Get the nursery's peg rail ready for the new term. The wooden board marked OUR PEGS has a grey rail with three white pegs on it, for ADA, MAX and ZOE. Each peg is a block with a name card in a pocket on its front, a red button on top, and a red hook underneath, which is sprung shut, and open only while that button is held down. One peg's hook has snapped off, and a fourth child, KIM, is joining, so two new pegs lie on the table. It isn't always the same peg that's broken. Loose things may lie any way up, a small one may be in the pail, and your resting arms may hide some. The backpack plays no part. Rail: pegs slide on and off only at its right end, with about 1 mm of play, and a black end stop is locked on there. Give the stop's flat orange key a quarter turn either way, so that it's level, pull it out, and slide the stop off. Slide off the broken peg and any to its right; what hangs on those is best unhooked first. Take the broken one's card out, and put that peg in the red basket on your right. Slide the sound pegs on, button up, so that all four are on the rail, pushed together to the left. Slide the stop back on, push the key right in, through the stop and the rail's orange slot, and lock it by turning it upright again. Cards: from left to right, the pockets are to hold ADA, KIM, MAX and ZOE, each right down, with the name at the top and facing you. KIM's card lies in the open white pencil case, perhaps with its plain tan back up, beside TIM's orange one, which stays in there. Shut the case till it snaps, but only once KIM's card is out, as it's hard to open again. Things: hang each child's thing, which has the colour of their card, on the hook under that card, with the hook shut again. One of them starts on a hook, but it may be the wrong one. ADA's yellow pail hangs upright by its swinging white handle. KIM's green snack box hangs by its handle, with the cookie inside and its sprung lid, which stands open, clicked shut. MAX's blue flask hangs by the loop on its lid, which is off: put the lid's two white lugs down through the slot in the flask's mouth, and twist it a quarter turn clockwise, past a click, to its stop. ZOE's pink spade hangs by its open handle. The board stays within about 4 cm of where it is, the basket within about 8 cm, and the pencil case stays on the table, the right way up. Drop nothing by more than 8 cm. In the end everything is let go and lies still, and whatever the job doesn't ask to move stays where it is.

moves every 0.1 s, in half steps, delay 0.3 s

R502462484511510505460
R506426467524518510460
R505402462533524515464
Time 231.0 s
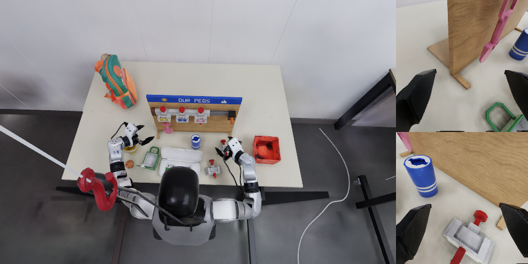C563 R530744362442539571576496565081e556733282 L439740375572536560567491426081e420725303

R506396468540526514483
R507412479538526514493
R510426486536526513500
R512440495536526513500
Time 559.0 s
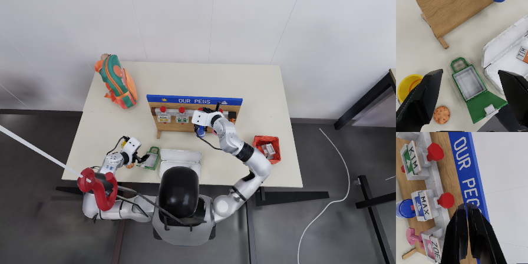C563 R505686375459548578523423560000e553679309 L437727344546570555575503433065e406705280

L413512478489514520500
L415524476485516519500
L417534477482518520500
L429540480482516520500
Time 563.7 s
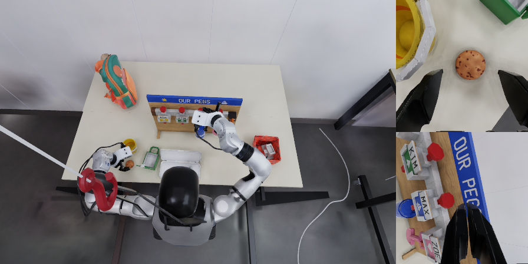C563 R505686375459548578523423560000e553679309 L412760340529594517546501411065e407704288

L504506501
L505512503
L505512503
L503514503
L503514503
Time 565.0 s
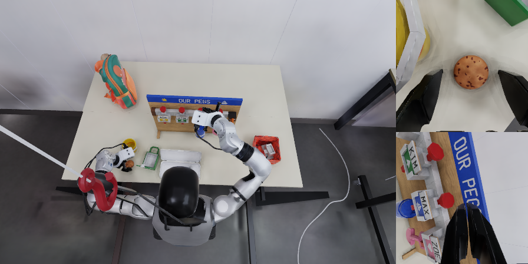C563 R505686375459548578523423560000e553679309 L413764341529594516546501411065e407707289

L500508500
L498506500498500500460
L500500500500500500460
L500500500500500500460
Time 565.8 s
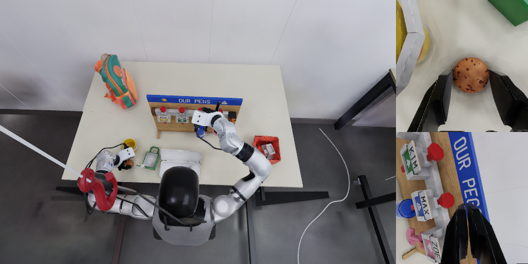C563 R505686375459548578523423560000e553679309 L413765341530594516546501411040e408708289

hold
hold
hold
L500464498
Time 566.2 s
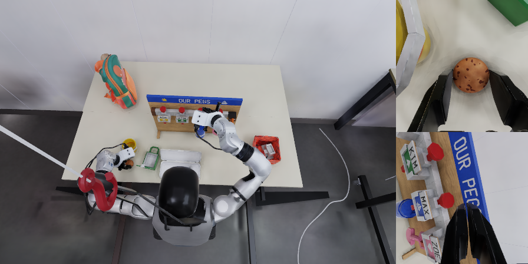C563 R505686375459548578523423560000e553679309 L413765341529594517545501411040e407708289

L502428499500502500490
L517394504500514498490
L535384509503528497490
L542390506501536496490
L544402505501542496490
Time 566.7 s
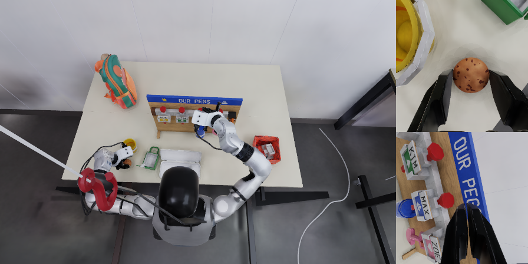C563 R505686375459548578523423560000e553679309 L412758340528595515544501410040e407703289

L543428503500544498490
L534452496497542503490e508488525
L534476496495542503490e508482525
L534490496495542503490
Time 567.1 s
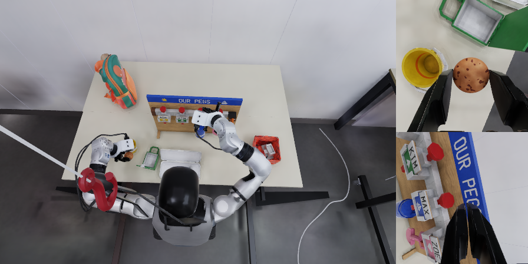C563 R505686375459548578523423560000e553679309 L420739343533594510524502403040e407697291

L535502492492542500490
L535506490492542500490
L539514493494544499490
L537528493492542500490
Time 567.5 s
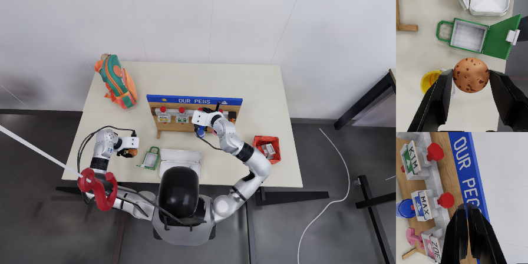C563 R505686375459548578523423560000e553679309 L427732344532595503497504400040e409694296

L540546498494544499490
L534552503498540500490
L526544504500528498490
L517536506502520500490
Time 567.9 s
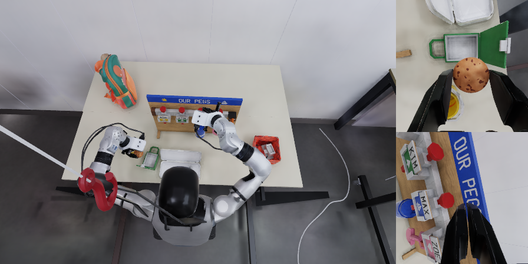C563 R505686375459548578523423560000e553679309 L434735343531595490468500405040e411693301

L513532505502516500490
L513530505502514500490e509500515
L511524505502512499490e509494513
L510522502500510498490
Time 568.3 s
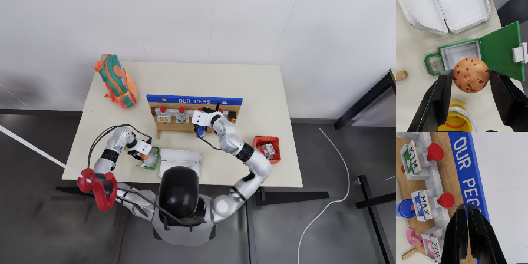C563 R505686375459548578523423560000e553679309 L438744343529594484454499411040e413696305

L510520501499508498490
L512514503500508498490
L509514504500506498490
L509514504502506499490
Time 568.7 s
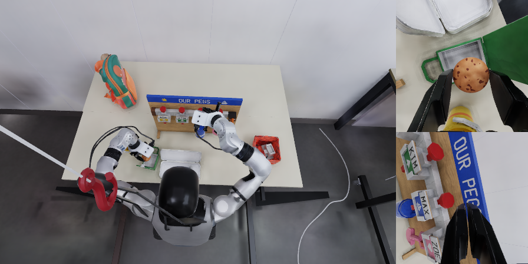C563 R505686375459548578523423560000e553679309 L439748343528595483449499414040e414697307

L509512504502506499490
L505506503
L505502503e504492507
L503498505e505490505
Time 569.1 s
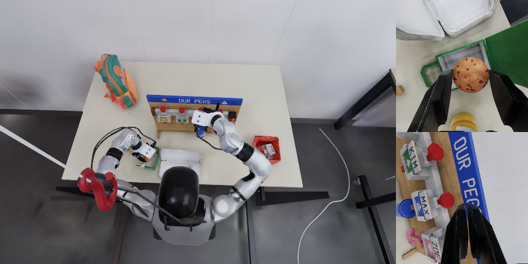C563 R505686375459548578523423560000e553679309 L440750343528595482447500415040e415698308

L506498501
L506498501
L507494504
L505494505
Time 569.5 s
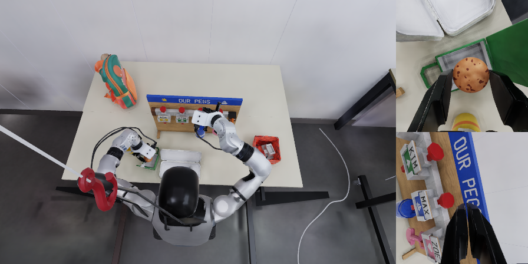C563 R505686375459548578523423560000e553679309 L440751343526595482446499416040e415697309

L503496503
hold
hold
hold
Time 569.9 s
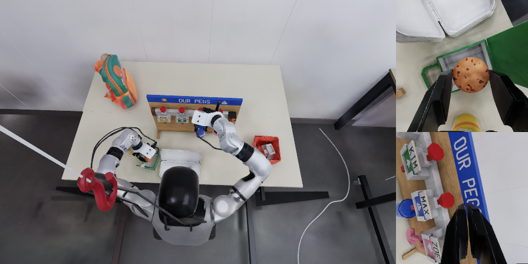C563 R505686375459548578523423560000e553679309 L441751343528594482446500416040e415697309

L503518503
L507532504
L503536505
L496534501
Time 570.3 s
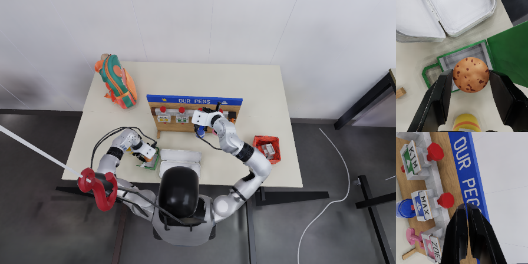C563 R505686375459548578523423560000e553679309 L441751343528594482446500416040e416697309

L494530500
L494526499
L496520499
L496518499
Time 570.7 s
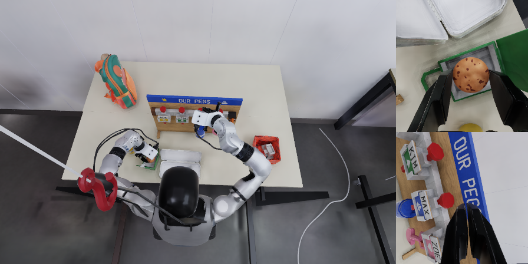C563 R505686375459548578523423560000e553679309 L442756344529594483446501416040e417700311

L494520499
L494522499
L494522499
L494516499
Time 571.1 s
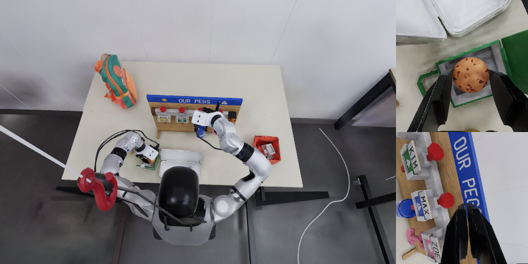C563 R505686375459548578523423560000e553679309 L443759344529594483446501416040e417701311

L492510498
L493506496e503494505
L495506497e503494505
L497504495
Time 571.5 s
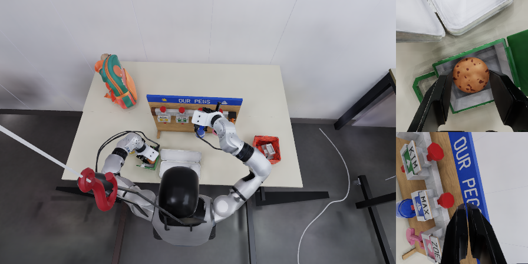C563 R505686375459548578523423560000e553679309 L442761345529594483446501416040e418702312

L497504495
hold
hold
hold
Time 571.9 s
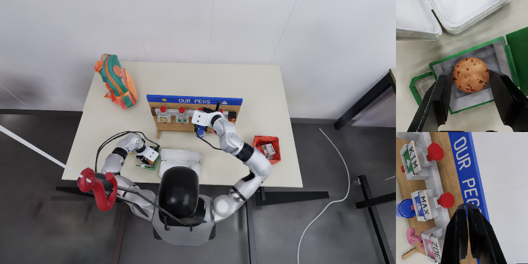C563 R505686375459548578523423560000e553679309 L442762344528594482445500416040e418701312

L498500500498500500514
L500498502498500500508
L500498502500500500506
hold
hold
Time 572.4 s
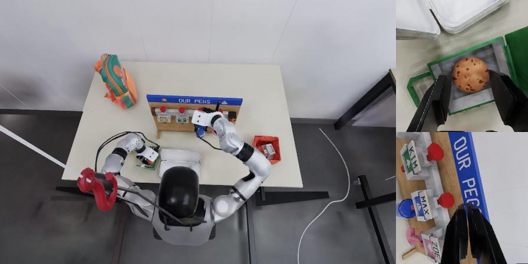C563 R505686375459548578523423560000e553679309 L442762344528594482446500416048e418702312

hold
L500470500
L500440500
L500412500503504497460
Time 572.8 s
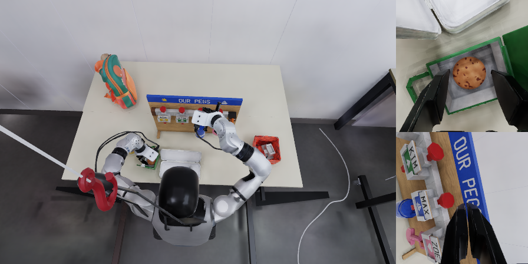C563 R505686375459548578523423560000e553679309 L442762344528594482446500416047e418700312

L503400503506506493460
L498394491514512487467
L495392478519516482486
L490408448524522479500
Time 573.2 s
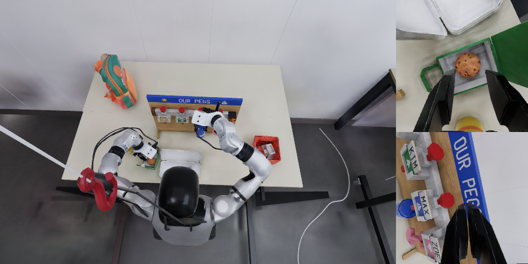C563 R505686375459548578523423560000e553679309 L441751345527595483445501417024e416696310

L493424428526528478500
L498460427521524483500
L508488444514520487500
L508502459506514491500
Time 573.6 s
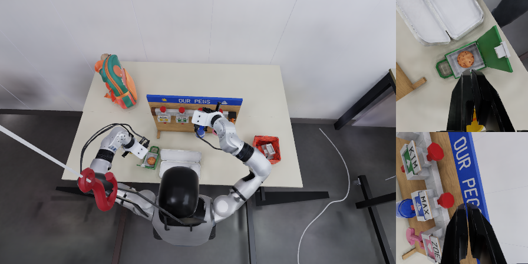C563 R505686375459548578523423560000e553679309 L437732338535593494439518423000e411689299

L504506468503508495500
L501508473501506496500
L498508477500504498500
L497508479500504498500
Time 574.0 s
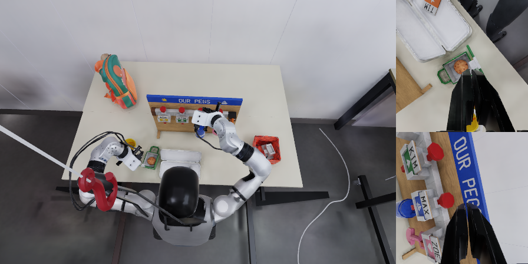C563 R505686375459548578523423560000e553679309 L437730330540591497434527429000e409686289

L497508479500504498500
L497508481
L498508483500502498500
L499508487
